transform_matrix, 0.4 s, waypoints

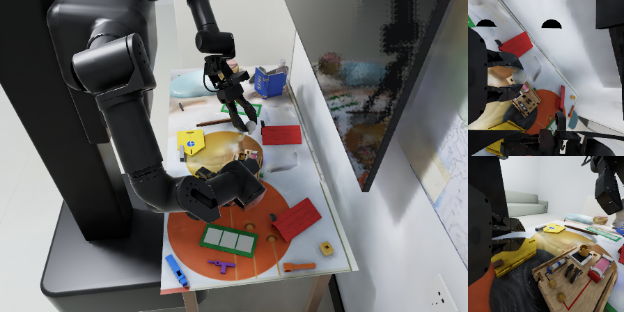R 154 -28 60, -49 74 -47, 38 -31 -87, 17. L 346 112 160, 46 -38 -80, -74 -66 -11, 43. Camera 194 -895 1032, 7 70 -71, 100 -9 0
right matrix: 0.786 0.376 -0.490 0.154 0.605 -0.305 0.736 -0.028 0.127 -0.875 -0.467 0.060; gripper: 0.017
left matrix: 0.487 -0.739 0.465 0.346 -0.643 -0.664 -0.382 0.112 0.591 -0.113 -0.799 0.160; gripper: 0.043

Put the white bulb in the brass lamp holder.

right matrix: 0.784 0.386 -0.487 0.154 0.606 -0.301 0.737 -0.028 0.138 -0.872 -0.470 0.060
left matrix: 0.501 -0.717 0.484 0.320 -0.545 -0.696 -0.467 0.087 0.672 -0.030 -0.740 0.133; gripper: 0.000
